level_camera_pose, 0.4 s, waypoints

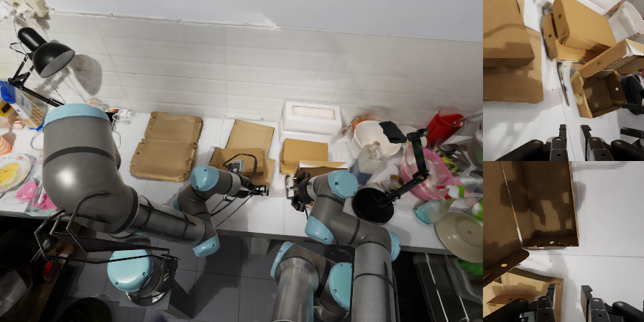R 209 873 466, -24 90 37, -22 32 -92, 34. L 104 890 476, 66 72 22, 75 -59 -30, 20. Camera 1015, 2 82 57, 100 -2 0
R552718366476590537478532408034 L526722369566572522575441470020

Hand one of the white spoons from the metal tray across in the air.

R550718365477591535492534406034 L523720369564573522576441472019
